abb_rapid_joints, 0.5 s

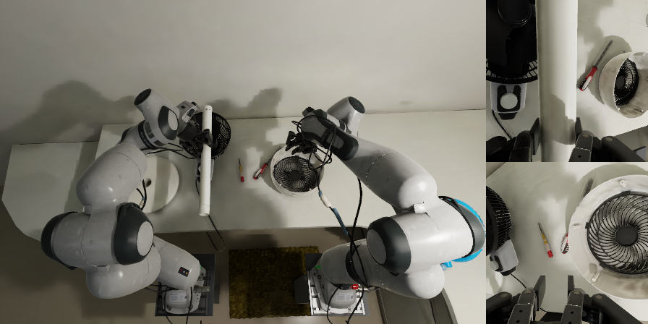R joints 13 -16 -3 -144 35 131 3, 442 -139 269, 6 46 -89, -27 -85 -46, 30. L joints -25 -17 23 -139 -24 123 8, 451 206 290, 2 -44 -90, 3 -90 44, 41. Camera -136 37 1275, 46 2 -89, 0 -100 -2
T_ROB_R: MoveAbsJ [13.2,-15.7,-2.6,-143.8,35.0,131.0,3.4], vmax, fine, tool0;
T_ROB_R: g_MoveTo 30.0;
T_ROB_L: MoveAbsJ [-24.7,-16.6,22.7,-139.2,-23.9,123.3,8.3], vmax, fine, tool0;
T_ROB_L: g_MoveTo 40.6;

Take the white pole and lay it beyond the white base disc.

T_ROB_R: MoveAbsJ [7.7,1.9,-4.6,-134.2,25.3,139.2,19.5], vmax, fine, tool0;
T_ROB_L: MoveAbsJ [-17.8,-11.2,31.9,-132.2,-15.2,117.4,19.0], vmax, fine, tool0;
T_ROB_L: g_MoveTo 0.5;
